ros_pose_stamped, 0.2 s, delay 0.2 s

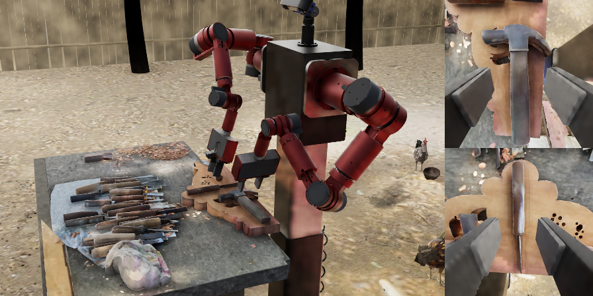R 304 -112 116, 31 1 -95, 5 -100 0, 39. L 242 77 127, 3 -44 -90, -100 -6 0, 56. Camera 910 1612 876, -33 -88 -34, -94 35 0
right_pose: {position: {x: 0.3044, y: -0.1124, z: 0.1161}, orientation: {x: -0.988, y: -0.025, z: -0.155, w: 0.003}}
right_gripper: {position: 0.0395}
left_pose: {position: {x: 0.2423, y: 0.0768, z: 0.1265}, orientation: {x: 0.709, y: -0.669, z: 0.165, w: 0.152}}
left_gripper: {position: 0.0560}

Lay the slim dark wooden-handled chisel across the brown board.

finished: true
